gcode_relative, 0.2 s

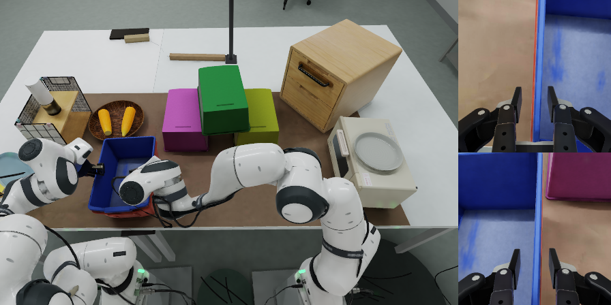R 361 281 155, 66 13 -74, 10 -99 -9, 34. L 342 492 154, 32 -6 -95, 10 -99 10, 34. Camera -192 -17 1078, 56 -1 -83, -2 -100 0

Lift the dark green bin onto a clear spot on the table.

T1 G91 G1 X-0.4 Y0.1 Z0.4 A0.0 B0.0 C0.0 S33.6
T2 G91 G1 X0.0 Y0.2 Z0.0 A0.1 B0.1 C0.1 S34.3
